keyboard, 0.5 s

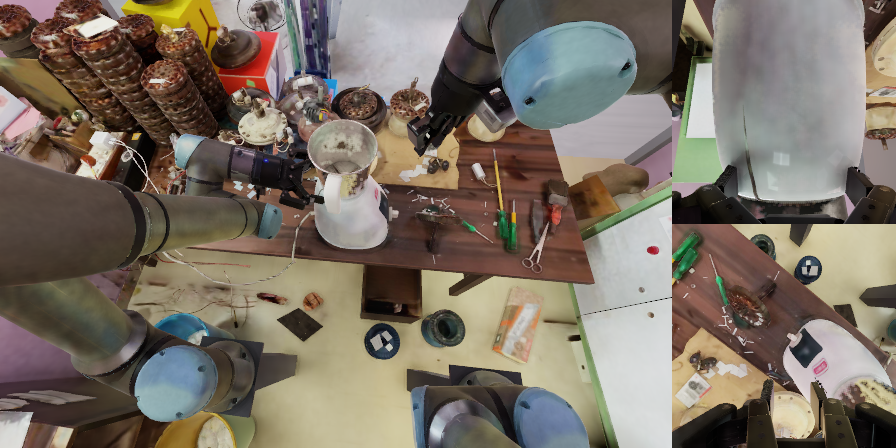R 152 414 352, -8 99 9, -84 -2 -53, 34. L -45 564 369, 94 34 -5, 6 0 100, 88. Camera 773, -4 91 42, 100 4 0

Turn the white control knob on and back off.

R> d9 f120 s9 i10 q32 j3 z15
